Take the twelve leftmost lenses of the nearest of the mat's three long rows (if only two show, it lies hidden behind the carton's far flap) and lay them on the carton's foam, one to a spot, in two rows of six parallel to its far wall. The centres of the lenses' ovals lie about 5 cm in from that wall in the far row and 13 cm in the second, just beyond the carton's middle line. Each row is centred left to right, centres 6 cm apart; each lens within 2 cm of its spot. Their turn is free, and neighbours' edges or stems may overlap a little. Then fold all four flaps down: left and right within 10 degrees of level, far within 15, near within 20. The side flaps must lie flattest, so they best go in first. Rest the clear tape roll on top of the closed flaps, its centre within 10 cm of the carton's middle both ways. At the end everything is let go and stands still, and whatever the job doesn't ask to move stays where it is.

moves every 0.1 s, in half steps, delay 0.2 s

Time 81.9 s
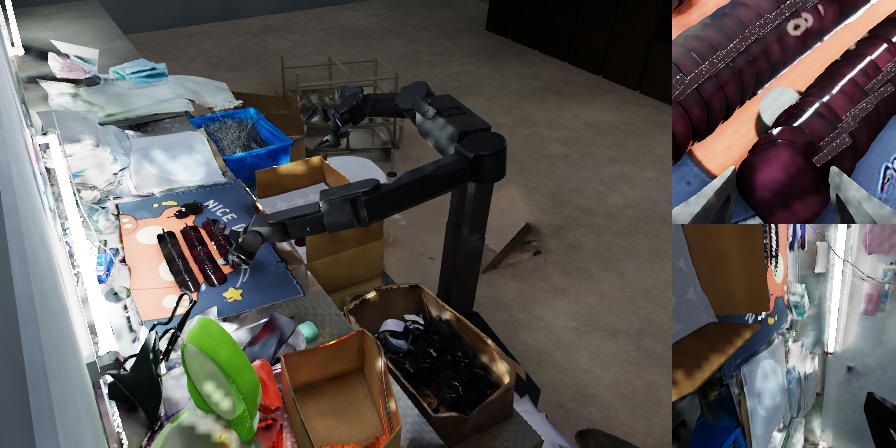C534 R476721701413537467465407488099e513722794 L424777608452584526524484596056e519709596

L503504503501500499507
L502492496500500500500
L500480492499500501500
L493462490498502504500
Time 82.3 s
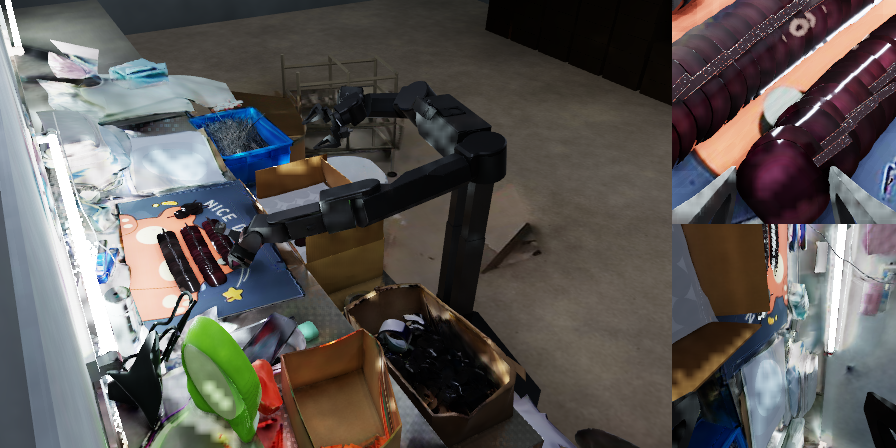C534 R476721701413537467465407488099e513722794 L424777607451584525524485596056e519709596

L488446484498502507500
L484442482498500510500
L480434481497500511500
L485448487497500508500
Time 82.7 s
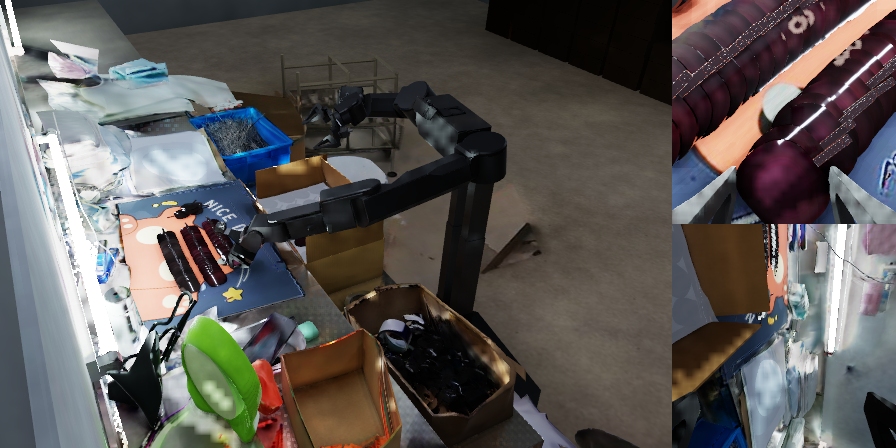C534 R476721701413537467465407488099e513722794 L424775606451584525524485596056e519708595

L489464491497500506500
L495474494
L493474493
L495474494
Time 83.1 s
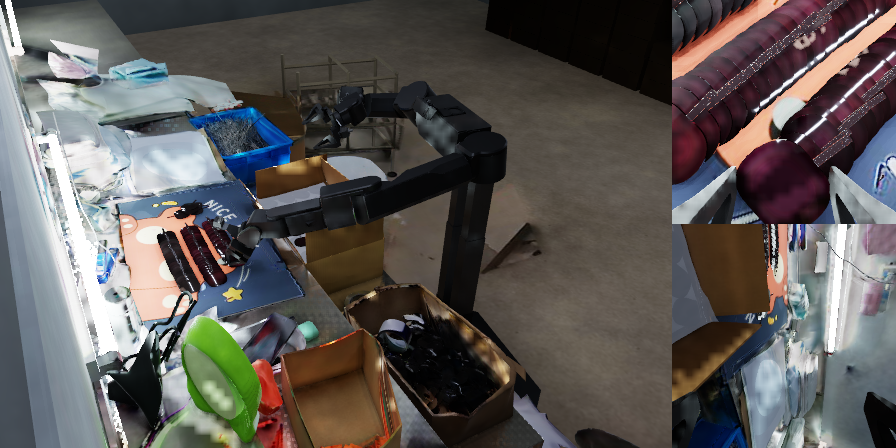C534 R476721701413537467465407488099e513722794 L423771605450583524524486596056e520706595

L493474493
L495476494
L496486496
L497496500
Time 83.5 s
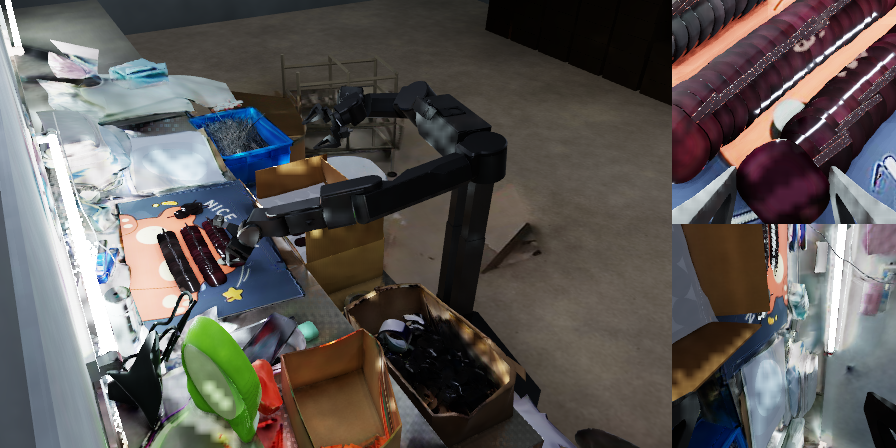C534 R476721701413537467465407488099e513722794 L422769605449582524525487596056e520705594

hold
hold
hold
L511478506500500500508
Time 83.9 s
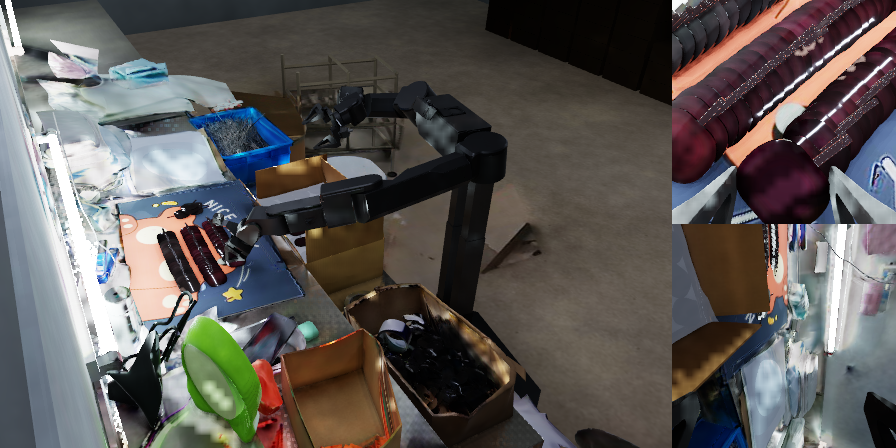C534 R476721701413537467465407488099e513722794 L422768605448582524525487596056e521702592

L522456512
L545410532
L558382545501504501500
L589392568496496493500
L612416584491488484500
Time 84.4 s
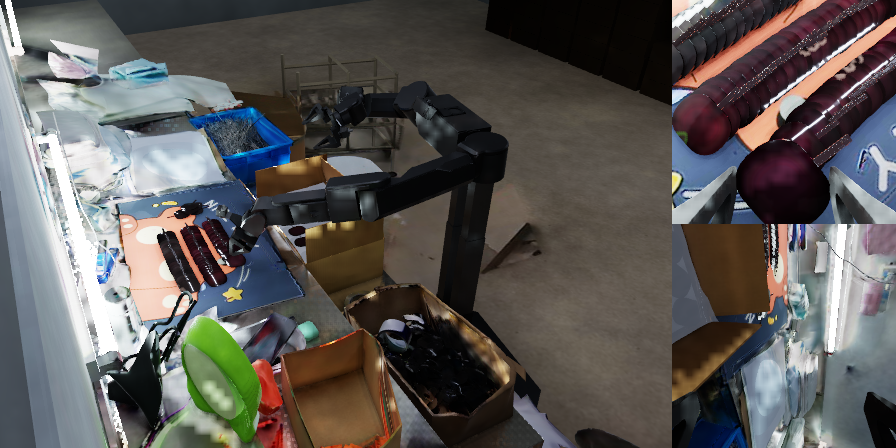C534 R476721701413537467465407488099e513722794 L428755603447583519519490598056e526693584

L634460602485484475500
L639490598480476472500
L639514590477472469500
L635520594476474468500
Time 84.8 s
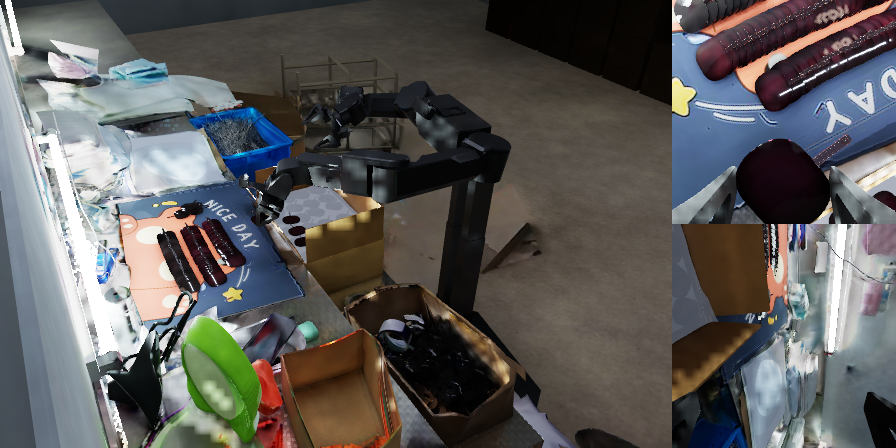C534 R476721701413537467465407488099e513722794 L450742612457590497491499600056e532677580

L620552583477480472500
L605584558481482477500e454560539
L578620529492490483500e464606503
L551644523505504487500
